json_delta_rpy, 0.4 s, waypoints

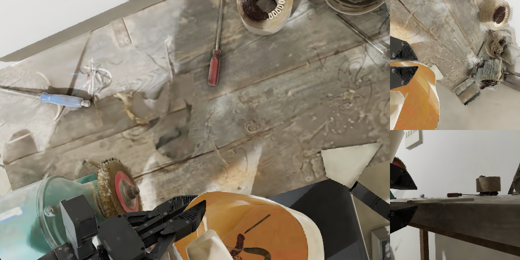R 90 -201 10, 76 65 -2, -3 1 -100, 24. L 167 79 221, 15 -77 -62, -65 -55 52, 8. Camera 290 -71 850, 0 19 -98, -25 -95 -18

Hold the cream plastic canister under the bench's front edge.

{"right": {"position": {"x": -24.0, "y": -21.3, "z": -1.8}, "rotation": {"roll": -0.5, "pitch": 0.4, "yaw": -0.1}, "grip": 0.25}, "left": {"position": {"x": 105.8, "y": 22.5, "z": 30.7}, "rotation": {"roll": 8.4, "pitch": -17.0, "yaw": -7.4}, "grip": 0.00}}
